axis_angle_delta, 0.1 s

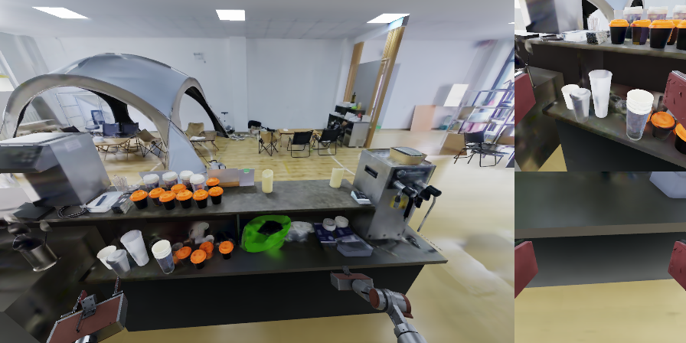R 627 -427 -214, 75 -1 -67, 0 -100 1, 84. L 394 512 68, 88 47 -7, 47 -88 0, 84. Base. Camera 49 1 666, 90 0 -44, 0 -100 0

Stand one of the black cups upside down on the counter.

right position: -0.1 -0.1 -0.6
left position: 0.4 0.4 1.7; rotation: 0.82 -0.57 0.03 0.9
base: 0.0 0.0 -0.3
